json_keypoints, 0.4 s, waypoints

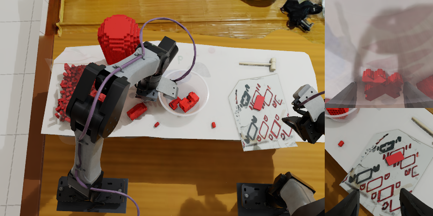R 209 -287 173, 44 46 -77, 72 -70 -1, 42. L 329 127 18, 1 18 -98, -99 12 1, 49. Camera -47 50 933, 33 2 -94, 4 -100 -1
{"right": {"points": [156.3, -342.8, 265.6, 187.0, -265.9, 173.5, 231.3, -308.8, 173.0]}, "left": {"points": [327.8, 105.8, 135.7, 294.6, 131.3, 18.0, 363.5, 123.1, 17.2]}}

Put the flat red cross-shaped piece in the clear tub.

{"right": {"points": [157.1, -343.3, 266.2, 187.9, -266.1, 174.3, 232.2, -308.9, 173.8]}, "left": {"points": [326.9, 107.1, 132.8, 293.6, 132.9, 15.2, 362.2, 124.7, 14.3]}}
